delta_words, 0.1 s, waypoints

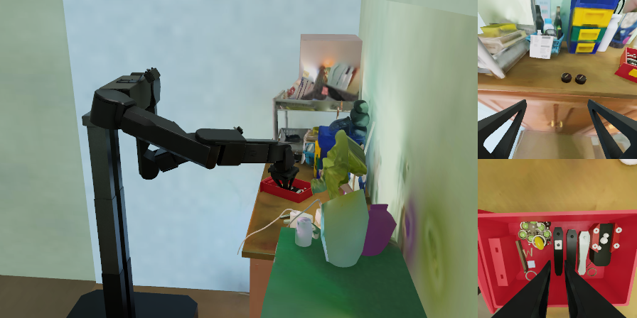R 179 737 1692, 17 97 20, 74 1 -67, 21. L 51 720 2008, 93 35 -8, -8 -2 -100, 99. Camera 761, 0 34 94, 100 0 0

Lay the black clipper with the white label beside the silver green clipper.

R left 1 down 6 away 2 ccw 1 open 1 L right 0
